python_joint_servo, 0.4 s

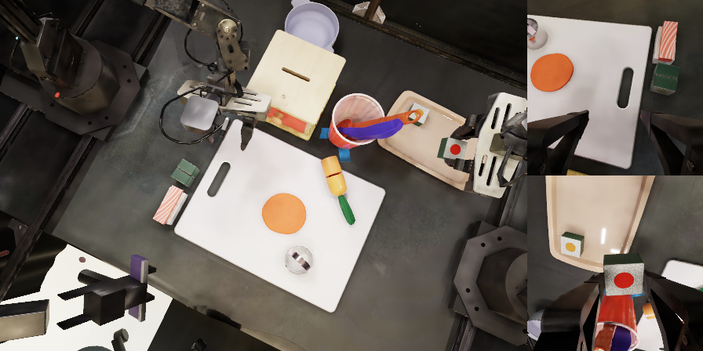R joints -31 -20 41 -5 59 141, 153 -242 138, 17 10 -98, -97 -18 -19, 36. L joints 19 2 31 -38 63 119, 1 131 101, -53 -18 -83, -19 98 -9, 57. Camera -137 -9 707, 18 8 -98, 43 -90 0
right.servo_j([-0.548, -0.352, 0.715, -0.095, 1.030, 2.467])
right.gripper.move(0.036)
left.servo_j([0.334, 0.039, 0.542, -0.655, 1.104, 2.084])
left.gripper.move(0.057)

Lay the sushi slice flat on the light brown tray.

right.servo_j([-0.750, -0.126, 0.607, -0.021, 1.010, 2.380])
right.gripper.move(0.000)
left.servo_j([0.216, -0.015, 0.610, -0.512, 1.079, 2.027])
left.gripper.move(0.058)
